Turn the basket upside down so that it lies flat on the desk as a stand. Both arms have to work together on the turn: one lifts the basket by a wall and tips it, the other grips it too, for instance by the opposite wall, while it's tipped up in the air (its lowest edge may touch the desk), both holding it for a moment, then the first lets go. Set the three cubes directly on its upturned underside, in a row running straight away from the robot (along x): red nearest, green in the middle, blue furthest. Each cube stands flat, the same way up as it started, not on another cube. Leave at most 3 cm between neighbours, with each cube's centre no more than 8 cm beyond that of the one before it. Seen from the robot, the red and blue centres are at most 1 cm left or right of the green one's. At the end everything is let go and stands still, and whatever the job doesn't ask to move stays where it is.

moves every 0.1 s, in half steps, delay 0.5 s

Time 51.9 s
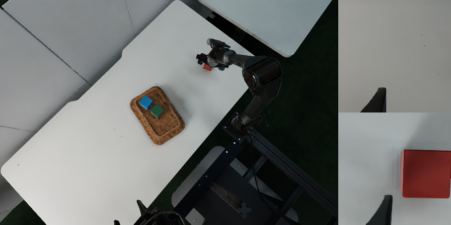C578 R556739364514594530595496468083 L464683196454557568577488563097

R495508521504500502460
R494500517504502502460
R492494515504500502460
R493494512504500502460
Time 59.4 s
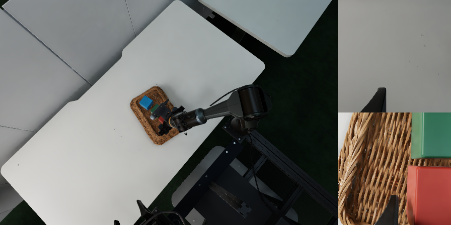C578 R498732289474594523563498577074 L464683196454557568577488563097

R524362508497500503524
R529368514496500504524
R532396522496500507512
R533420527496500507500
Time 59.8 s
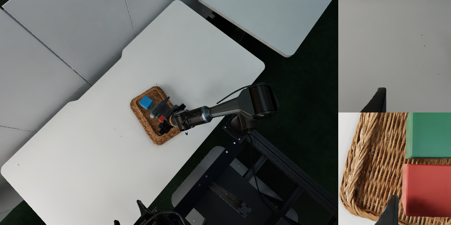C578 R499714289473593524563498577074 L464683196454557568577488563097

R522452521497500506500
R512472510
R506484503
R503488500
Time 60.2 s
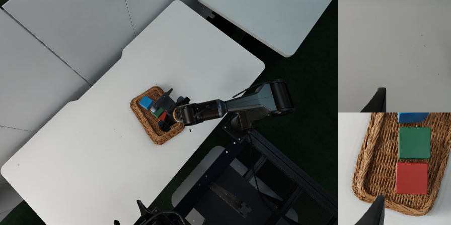C578 R502697291471593523563500578097 L464683196454557568577488563097

R503488500
R503488500
R503490500
R501494501
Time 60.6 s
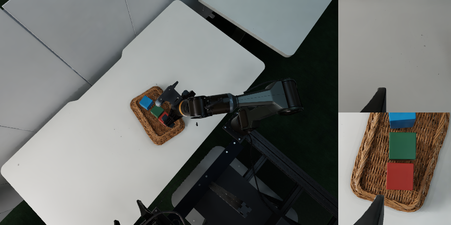C578 R504692293469592523563501578097 L464683196454557568577488563097

hold
hold
hold
hold
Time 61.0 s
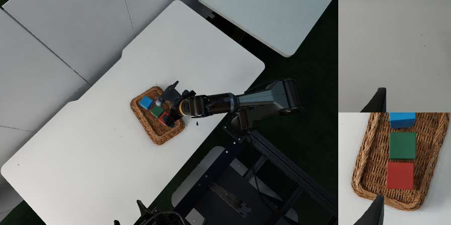C578 R505691293469592522563502578097 L464683196454557568577488563097

hold
hold
hold
hold
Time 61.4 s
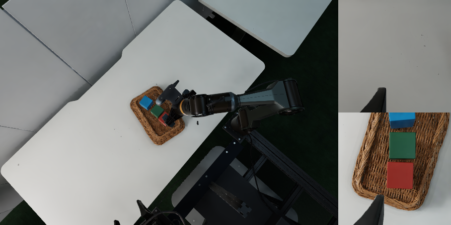C578 R505691294469592522563503578097 L464683196454557568577488563097

hold
hold
hold
hold
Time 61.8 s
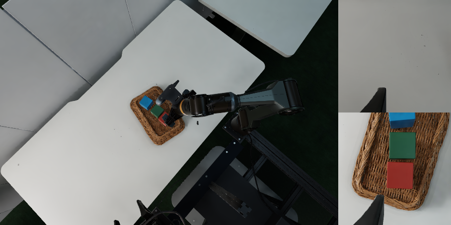C578 R505691294469592522563503578097 L464683196454557568577488563097

hold
hold
hold
hold
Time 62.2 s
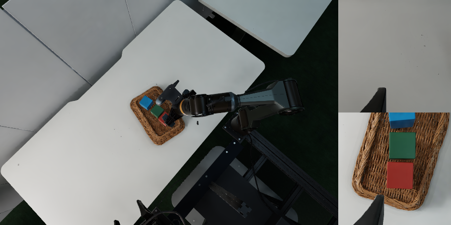C578 R505691294469592522563503578097 L464683196454557568577488563097

done
